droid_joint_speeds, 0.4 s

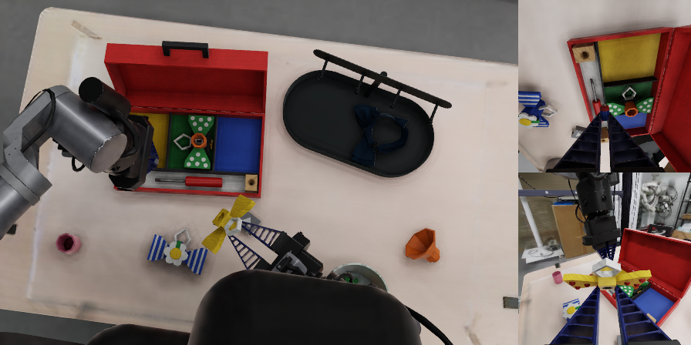R joints 12 -25 40 -96 -134 26 135, 230 60 190, 50 86 -8, 86 -50 0, 22. L joints -24 47 -31 -95 55 74 -31, 338 226 107, 7 -15 -99, 100 -1 7, 11. Camera 137 10 1222, 18 2 -98, 14 -99 0

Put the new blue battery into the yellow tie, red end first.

[0.00, 0.00, 0.00, 0.00, 0.00, 0.00, 0.00, 1.00, 0.30, 0.03, 0.31, -0.15, 0.32, -0.13, -0.28, 1.00]
